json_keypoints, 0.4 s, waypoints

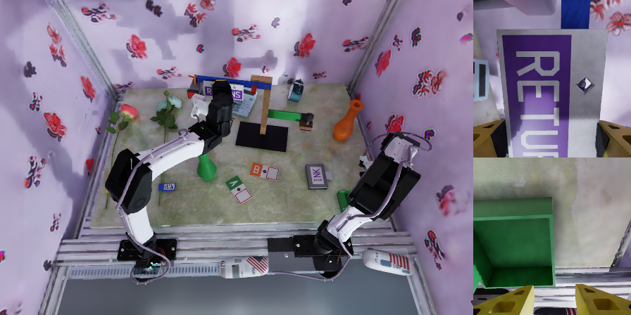R 153 -484 80, -26 -1 -97, 2 -100 1, 28. L 466 28 288, 99 1 -15, 15 -4 99, 60. Camera -188 -22 942, 51 1 -86, -2 -100 -2
{"right": {"points": [184.8, -482.8, 195.8, 153.0, -460.0, 79.9, 153.8, -508.0, 80.1]}, "left": {"points": [347.2, 27.4, 305.1, 471.8, 26.5, 327.4, 460.0, 29.8, 247.8]}}

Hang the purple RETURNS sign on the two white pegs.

{"right": {"points": [184.6, -482.6, 195.9, 152.9, -460.2, 79.9, 153.6, -507.4, 80.2]}, "left": {"points": [351.2, 27.2, 303.4, 475.0, 25.2, 320.4, 464.9, 28.4, 251.6]}}
